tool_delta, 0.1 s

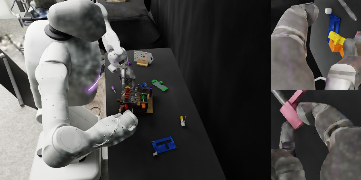R -30 962 608, 44 61 66, 85 -52 -9, 12, tips -41 -84 194, -41 -104 194, -24 -78 97, -5 -82 91, 16 -87 80. L -53 879 833, -20 41 -89, 59 78 23, 48, tips -50 67 199, -48 124 199, -25 77 99, -5 79 94, 14 83 85. Camera 1058, 0 73 69, 100 0 0

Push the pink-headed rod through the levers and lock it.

R503500503501500498488l500500500 L500499501500499497501t500500500i500500500
